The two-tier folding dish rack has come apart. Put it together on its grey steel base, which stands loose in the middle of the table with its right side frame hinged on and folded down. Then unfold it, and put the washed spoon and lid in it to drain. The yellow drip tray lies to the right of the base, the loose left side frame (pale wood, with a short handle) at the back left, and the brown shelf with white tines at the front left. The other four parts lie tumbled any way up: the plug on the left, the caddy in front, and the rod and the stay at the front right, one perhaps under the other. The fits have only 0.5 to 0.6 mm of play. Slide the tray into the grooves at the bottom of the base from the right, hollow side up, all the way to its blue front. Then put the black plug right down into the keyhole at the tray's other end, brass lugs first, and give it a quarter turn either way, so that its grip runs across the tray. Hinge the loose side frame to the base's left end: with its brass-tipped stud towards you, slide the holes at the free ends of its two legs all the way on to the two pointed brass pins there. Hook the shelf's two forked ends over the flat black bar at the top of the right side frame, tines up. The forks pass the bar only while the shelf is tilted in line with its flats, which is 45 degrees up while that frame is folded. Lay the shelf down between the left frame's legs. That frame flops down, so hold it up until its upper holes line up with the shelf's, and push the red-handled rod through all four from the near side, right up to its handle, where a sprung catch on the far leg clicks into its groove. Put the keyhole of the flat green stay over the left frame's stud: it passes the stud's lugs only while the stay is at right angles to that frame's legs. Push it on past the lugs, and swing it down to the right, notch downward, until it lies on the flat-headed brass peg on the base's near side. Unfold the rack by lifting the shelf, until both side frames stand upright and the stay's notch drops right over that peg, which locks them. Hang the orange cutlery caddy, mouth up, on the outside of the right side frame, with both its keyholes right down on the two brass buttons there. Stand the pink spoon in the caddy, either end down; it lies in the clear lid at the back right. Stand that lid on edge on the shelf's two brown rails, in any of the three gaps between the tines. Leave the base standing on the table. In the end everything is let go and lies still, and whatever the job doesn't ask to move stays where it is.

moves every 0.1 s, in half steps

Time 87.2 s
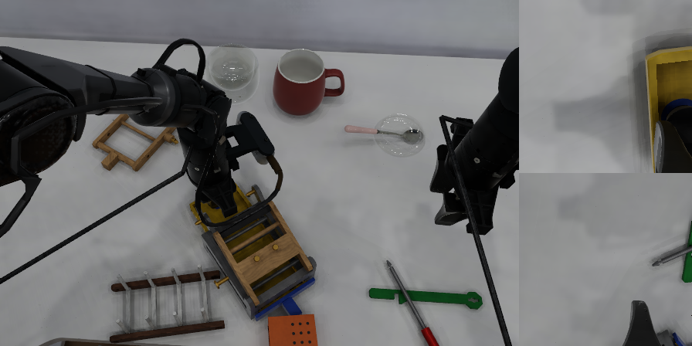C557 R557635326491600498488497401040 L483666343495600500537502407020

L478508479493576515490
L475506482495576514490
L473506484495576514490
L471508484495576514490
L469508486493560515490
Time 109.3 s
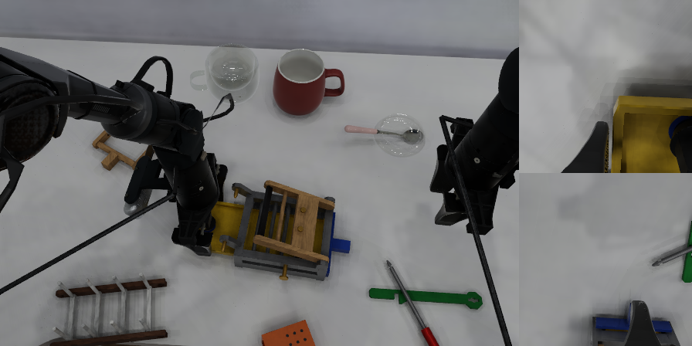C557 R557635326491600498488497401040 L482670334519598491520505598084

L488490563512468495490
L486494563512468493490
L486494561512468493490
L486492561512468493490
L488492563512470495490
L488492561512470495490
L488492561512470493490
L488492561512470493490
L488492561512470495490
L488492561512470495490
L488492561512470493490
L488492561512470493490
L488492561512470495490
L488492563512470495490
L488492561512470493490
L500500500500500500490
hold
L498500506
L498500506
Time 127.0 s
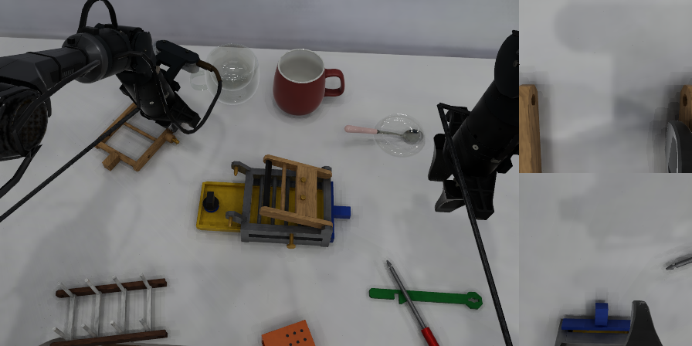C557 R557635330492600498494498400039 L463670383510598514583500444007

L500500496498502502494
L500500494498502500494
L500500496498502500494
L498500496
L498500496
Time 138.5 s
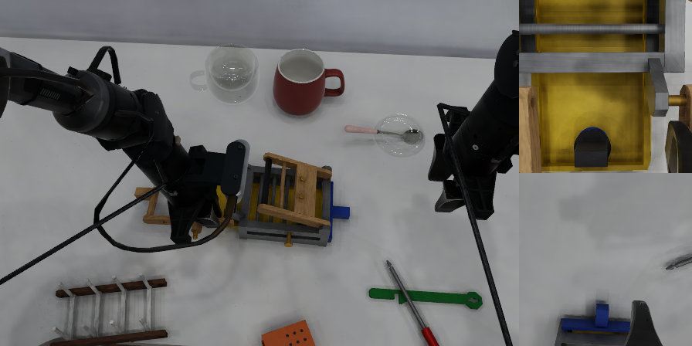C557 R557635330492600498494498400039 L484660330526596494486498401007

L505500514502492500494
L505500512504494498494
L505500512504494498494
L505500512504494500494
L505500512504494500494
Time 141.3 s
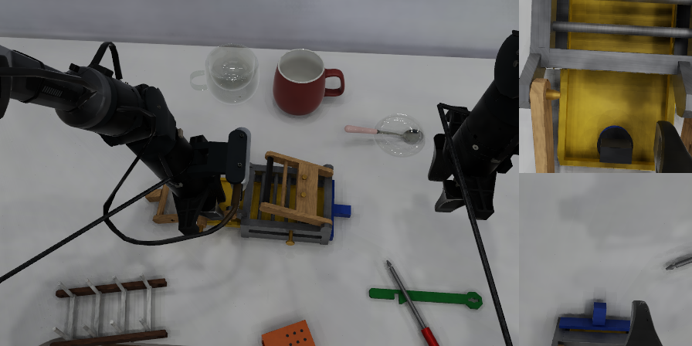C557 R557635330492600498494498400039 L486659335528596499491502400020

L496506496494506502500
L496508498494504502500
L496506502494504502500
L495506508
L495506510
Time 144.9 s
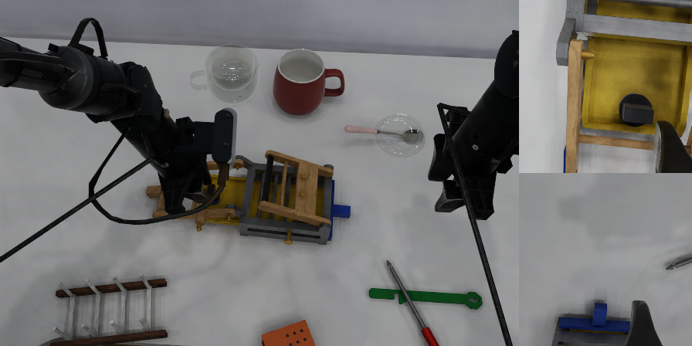C557 R557635330492600498494498400047 L480654341525597502495503400023

R441504488500498504540 L492462467478486500514
R419506484500498506540 L497470452472484500507
R429504487502500506526 L502476448472490500500
R431506487502500506513 L500476450470490498500
R425508483503500508500 L498476450470486498500
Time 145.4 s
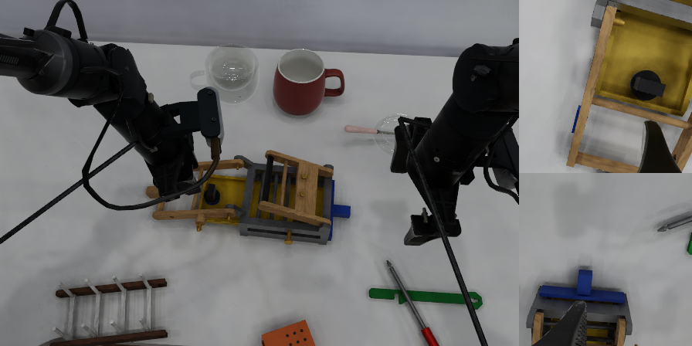C557 R544636327489599497496497400099 L476650342525597500512497401033

R416510480501500508500 L497472452468482498500
R437508486 L503476454472490498500
R437510486500500506500 L503478454472490498500
R429512485502498506500 L503480454472488498500
R417514484503498508500 L501478454470484498500
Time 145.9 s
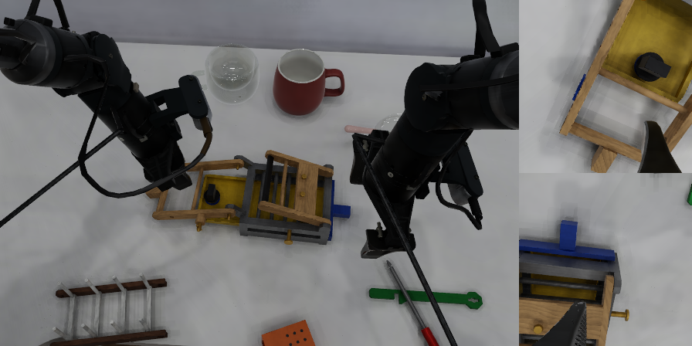C557 R530637323485599497498497400099 L473648343526596496529489405033

R437510486 L505480454474492498500
R437510488500500506500 L505482454472490498500
R427512487500500506500 L503484454470488498500
R415514486503500508500 L501486454468482498500
R435510491502500506500 L507488451472490498500
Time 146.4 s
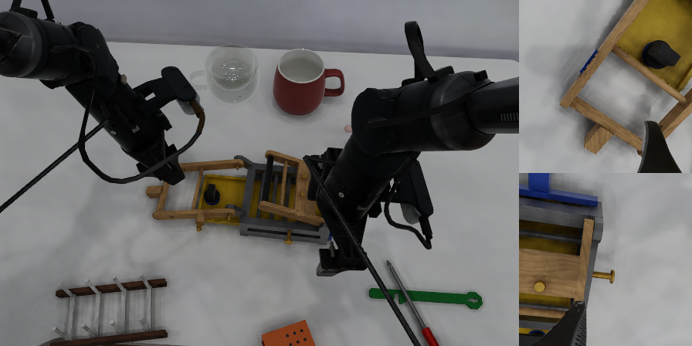C557 R517640318482598496500496400099 L469647344527596493544481412033

R435510491503500508500 L507490451472490498500
R427512489503498508500 L505490454472488496500
R415516488503498508500 L503490454468482496500
R433510491502498506500 L509490451472490496500
R433512491503500508500 L509490453470488496500
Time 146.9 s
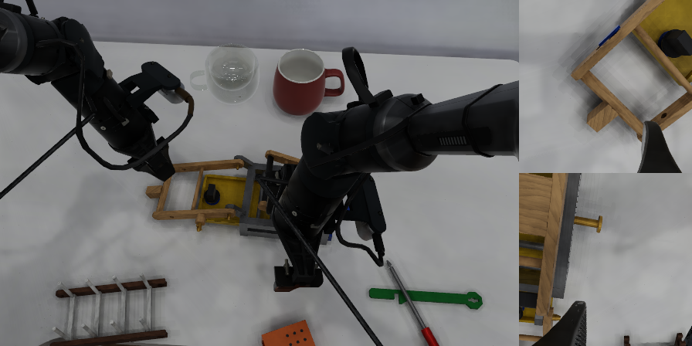C557 R504643315478598496503496400099 L466647345528596491557476422033

R427514487503500508500 L507492453470486496500
R415518486503500510500 L507492453466482494500
R435512489501500508500 L511494451470490494500
R435512489501500508500 L511492451470488494500
R427516487501500508500 L511492453470486494500
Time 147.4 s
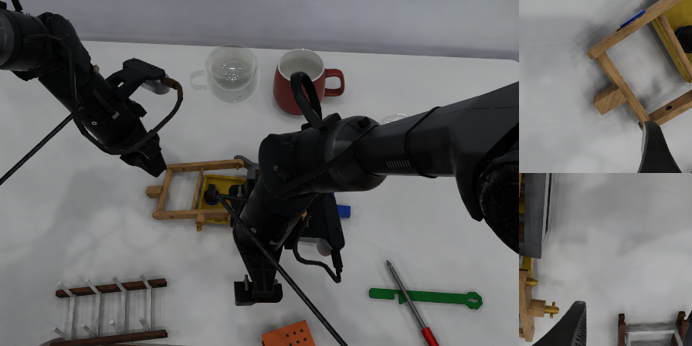C557 R492647312474597495504496400099 L462647346530595489569470434033

R415520486503498508500 L509492453466482494500
R435514487502498506500 L515492453470490494500
R435514487502500506500 L513492453470488494500
R429518485501500508500 L513492453470486494500
R415522484501500510500 L511490453467482492500
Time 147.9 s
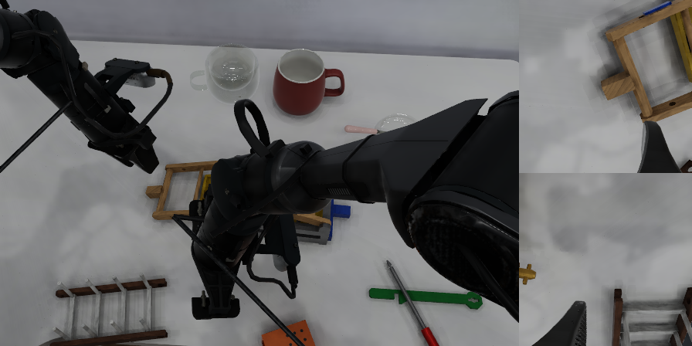C557 R478651308471596495507496400099 L459647347533594487579466449033

R437514486501500508500 L517490453471490492500
R435514485503500508500 L515490455469488492500
R429518485503498508500 L513490455469486492500
R415524482501498508500 L511490455467482492500
R437516482500500506500 L507490457463474493500
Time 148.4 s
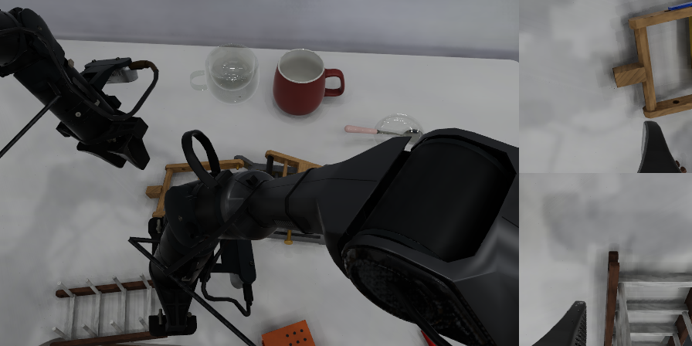C557 R465656305467594494509497400099 L455647348536592486586462467033

R465506488 L503490460461468493500
R486498497 L501488462459466493500
R490498501 L501488462459464491500
R490496503 L501488462459464491500
R492498503 L503488464459464491500
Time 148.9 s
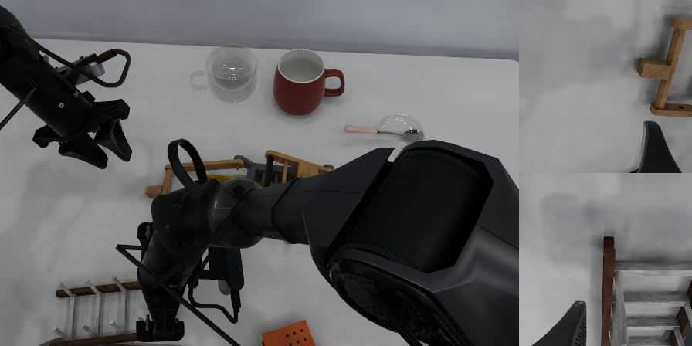C557 R462657304467594494508497400099 L449647350541590485591459502033

R496498500 L503488464459464491500
L505486464461464489500
L506486466461464489500
L506486468461464489500
L508486467461464489500
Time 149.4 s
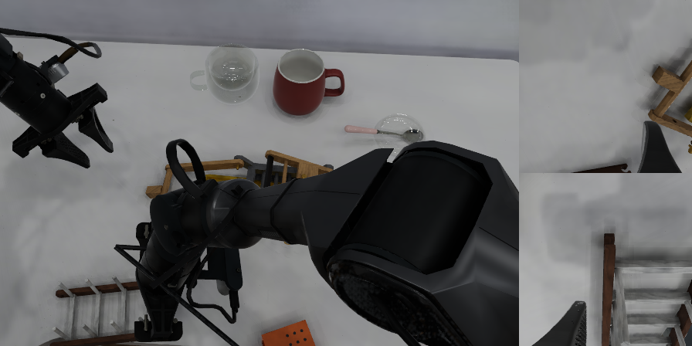C557 R462656304466594494508497400099 L442647352546588486584461538033

L508486467461466489500
L508486467461466489500
L508484467461464487500
L510484467461464487500
L510484469463464487500
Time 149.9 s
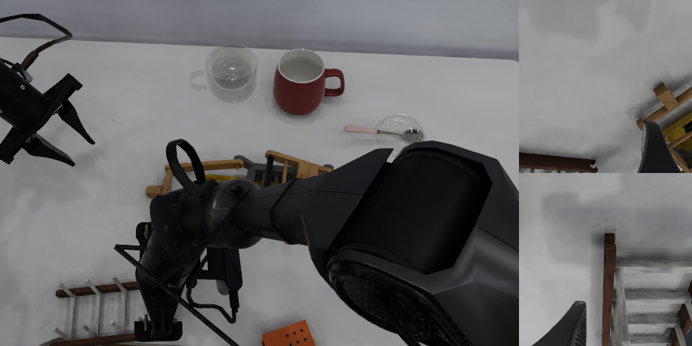C557 R462656304466594495508497400099 L435647354551586490566469569033

L510484471463464487500
L510486473463464487500
L512486473463466487500
L512484473463466487500
L524484468471480486500
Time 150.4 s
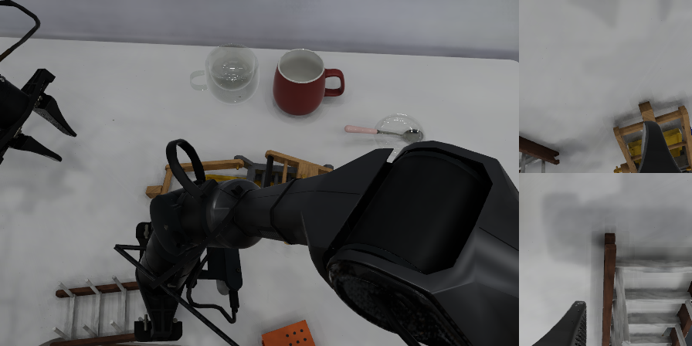C557 R462656304466594495508497400099 L429647356554584495539480590033

L526484468473482486500
L526484468473484486500
L526484470473482486500
L530486470477492486500
L532486470477494486500
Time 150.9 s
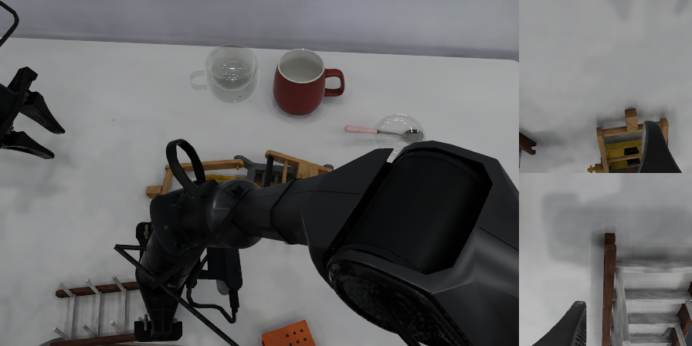C557 R462656304466594495508497400099 L425647357554584499523487596033

L532486470477492486500
L530484470475488486500
L530484470475488486500
L536484467479496485500
L542486465481504485500
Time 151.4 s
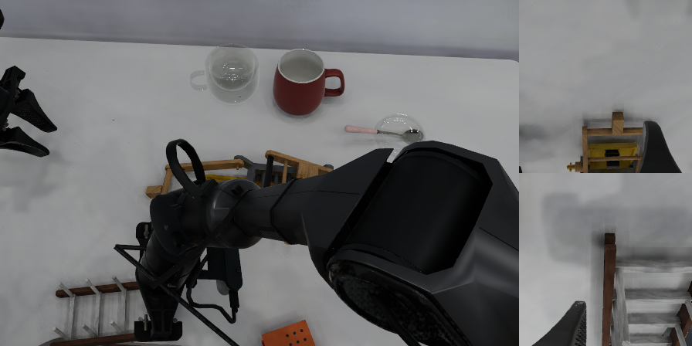C557 R462656304466594495508497400099 L422647358554584502510492599033

L546486465485508485500
L546486465485510485500
L546486465485512485500
L546486465485512485500
L540488469487510487500
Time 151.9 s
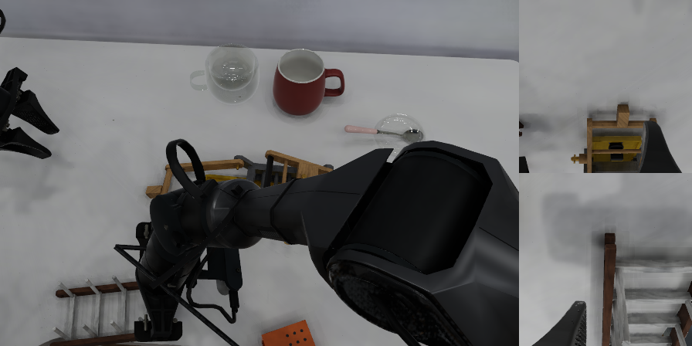C557 R462656304466594495508497400099 L424646357557582498510495599033

L530490476491508491500
L521494482493506492500
L509498487496504496500
L503498492
hold
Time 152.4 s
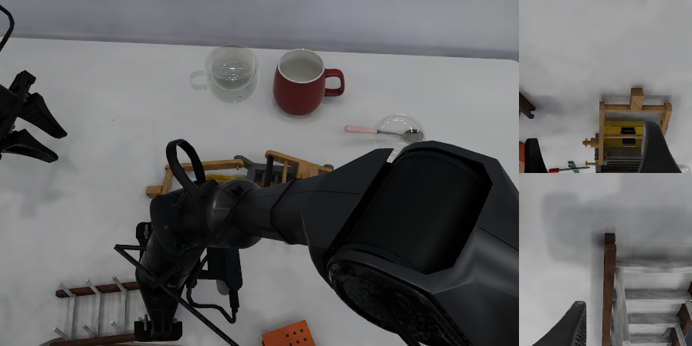C557 R462656304466594495508497400099 L428645354560580494513498599033

hold
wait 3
R492518499
R486534499
R482540499
R482534499
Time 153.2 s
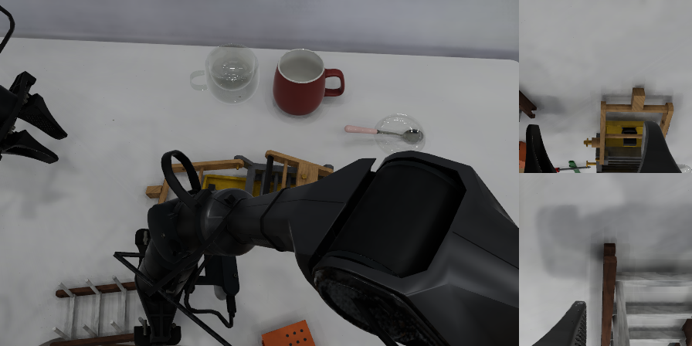C557 R461661304467594494509497400099 L428645354560580494513498599033

R484526501
R484522501
R486518501
R486518501
R486516501
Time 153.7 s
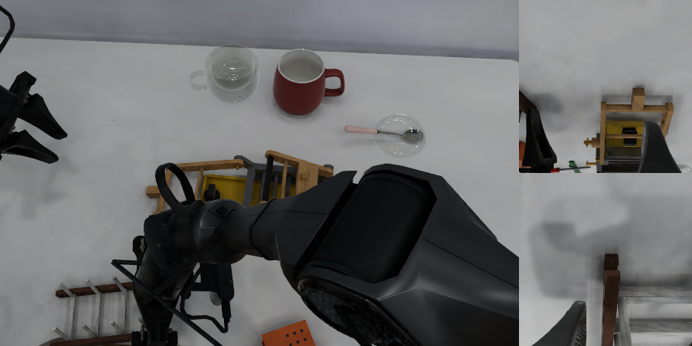C557 R459666304467594494509497400099 L428645354560580494513498599033

R486516501
R488514501
R490508501
R492504501
R492500503
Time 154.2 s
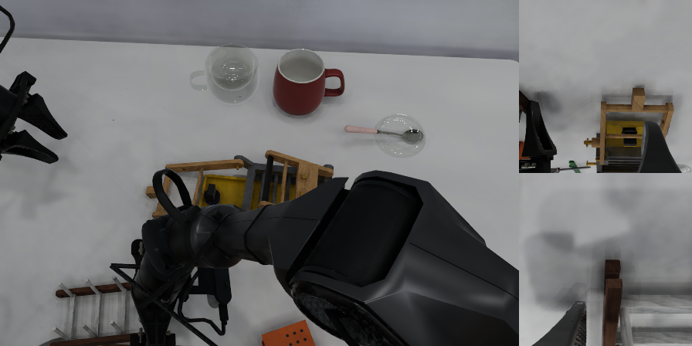C557 R458668303467594495509497400099 L428645354560580494513498599033

R492500503
R494500502
hold
hold
R498500500500502500460
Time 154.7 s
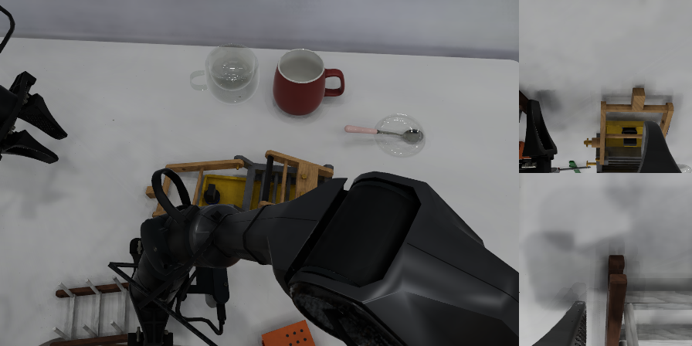C557 R458668304467594495508497400092 L428645354560580494513498599033

R500500500500502500460
R500500500500500500460
R500500500500500500460
R502500500500500500460
R500500500500500500460
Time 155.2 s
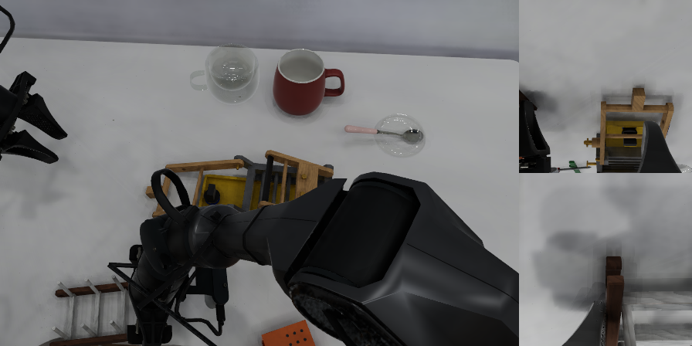C557 R458668304466594495507497400080 L428645354560580494513498599033

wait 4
R506456506500500502490
R513410511
R526382534501502516490
R538374555502504528490
R555388572503502536490
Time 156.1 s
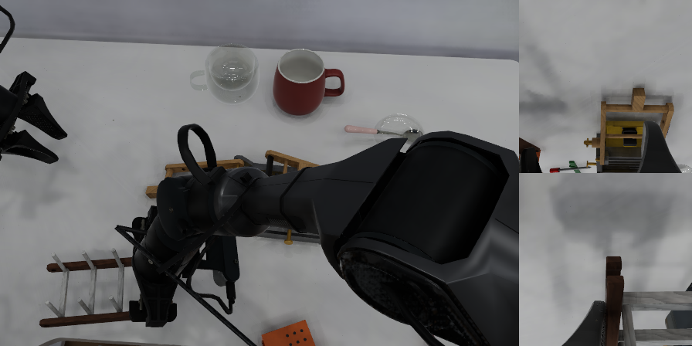C557 R461651308458590495507497400080 L428645354560580494513498599034

R562398578503504540490
R562406582505504544490
R562410584505504548490
R558434578503502546490
R553454570503502544490
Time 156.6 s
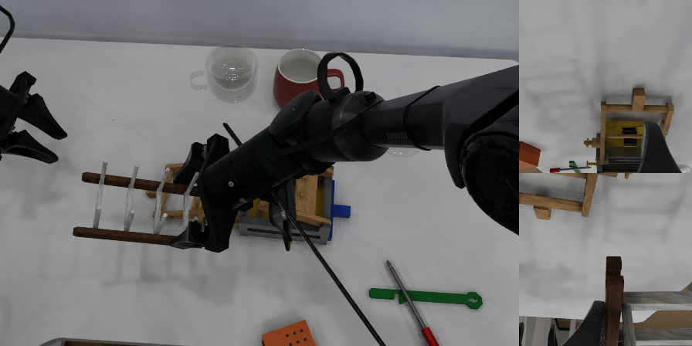C557 R475635326433574500501501400080 L428645354560580494513498599034

R542470553503500538490
R540484551503500536490
R544496553501500538490
R542500549500500534490
R540500549502500532490
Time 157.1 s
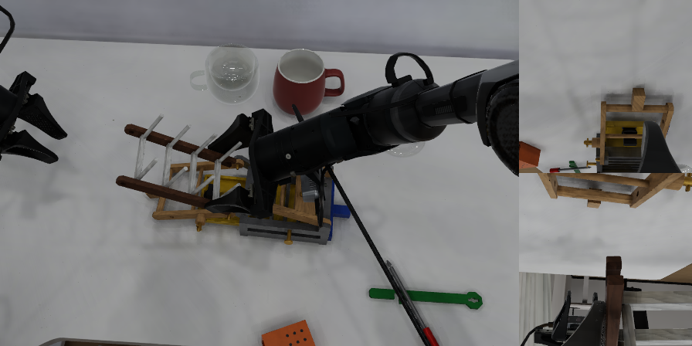C557 R486635338418557503498501400080 L428645354560580494513498599034

R533496544504500530490
R529494536504500528490
R524494530504500524490
R516492521503498518490
R515494513503498514490
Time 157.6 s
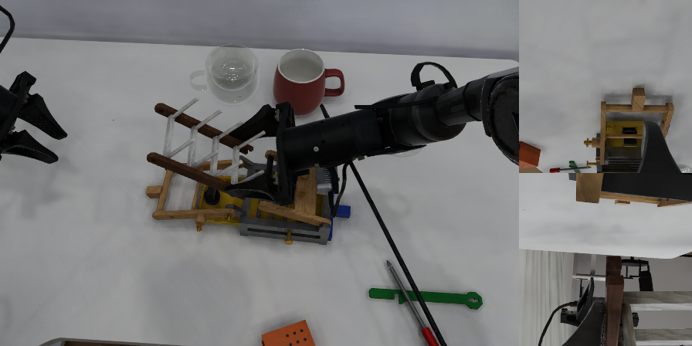C557 R491637345412546505496502400080 L428645354560580494513498599034

R513496507503498510490
R514496505501498508490
R514498505501498508490
R514498503501498508490
R514498501503498508490
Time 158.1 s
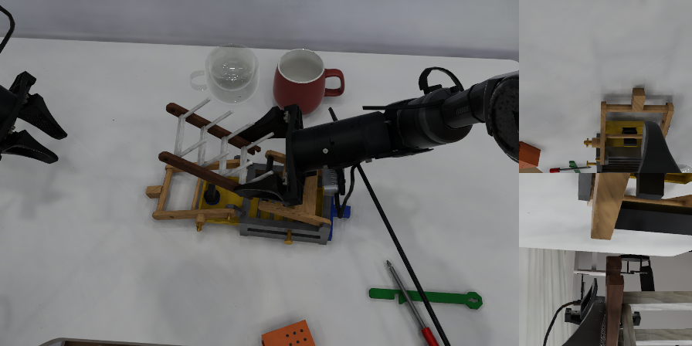C557 R494639345411544505496502400080 L428645354560580494513498599034

R512498501503498508490
R508494501503498508490
R504490500500498506490
R500488500500498506490
R500486500500498506490
R500486500500498506490
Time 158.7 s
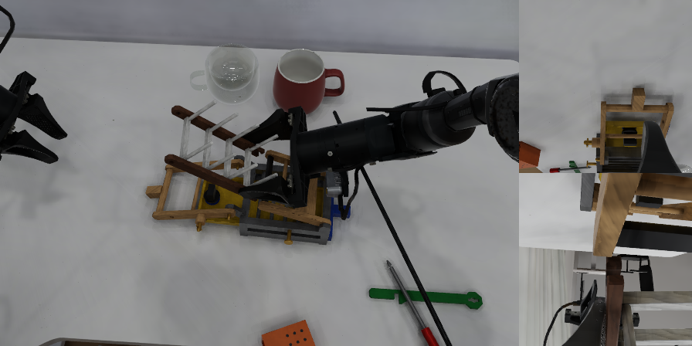C557 R495640345410544505496503400080 L428645354560580494513498599034

R500486500500498506490
R500490500
R500494502
hold
hold
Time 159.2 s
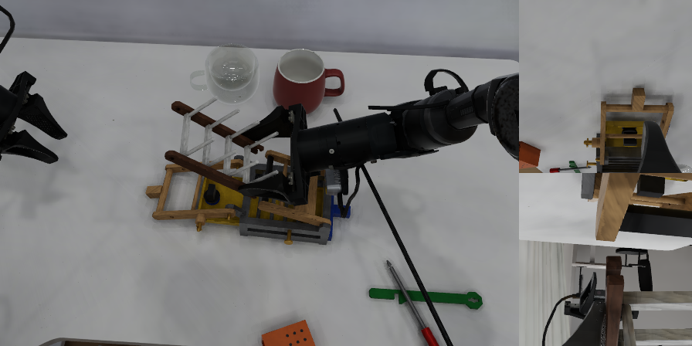C557 R495639346409542504497503400080 L428645354560580494513498599034

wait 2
L526516496
L551532490
L569544489
L552534498
L552538498
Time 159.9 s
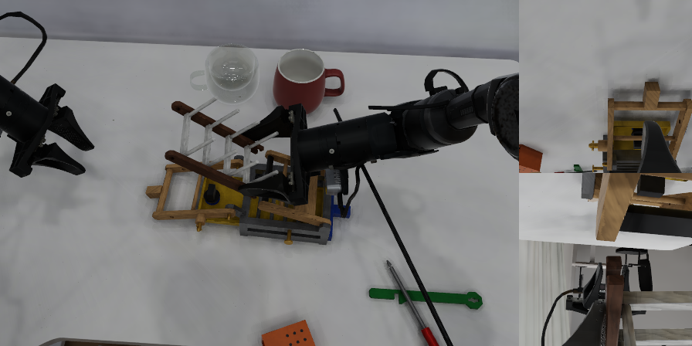C557 R495639346409541504497503400080 L437649351559580492515498599034

L556546496
L562552492
L548542495
L540538495
L532534498
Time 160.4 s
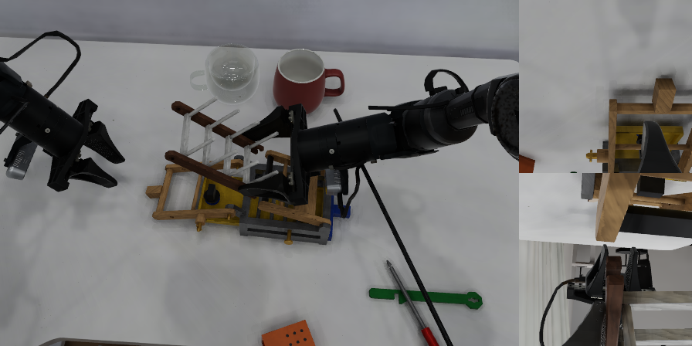C557 R495639346409541504497503400080 L448656350559580493515498599034

L530532498
L528530496
L522526496
L518524499
L516522499
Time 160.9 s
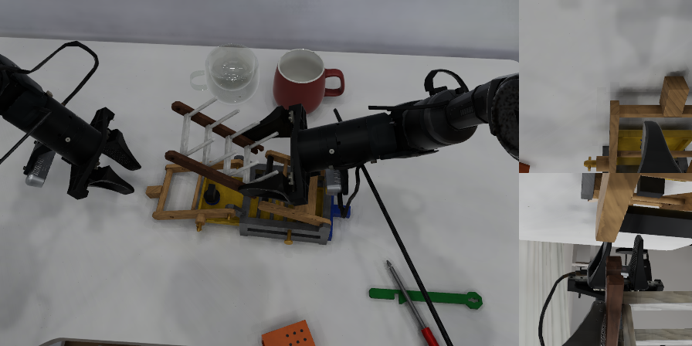C557 R495639346409541504497503400080 L453659349559580493515497599034

L514522499
L514522497
L514522497
L508520497
L504516500
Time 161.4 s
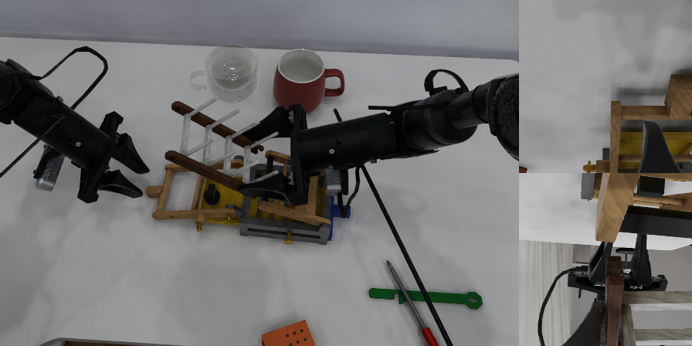C557 R495639346409541504497503400080 L455661348559580493515497599034

L500514500
L500512500
L500512500
L500512500
L500510500
L500508500
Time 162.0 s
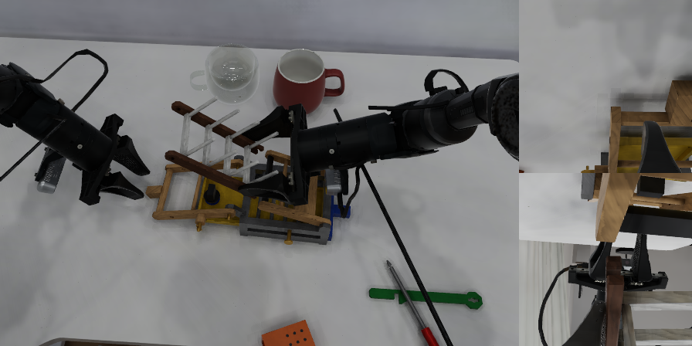C557 R495639346409541504497503400080 L455662348559580494514498599034

hold
hold
hold
hold
L506510504500502500500
L512520505
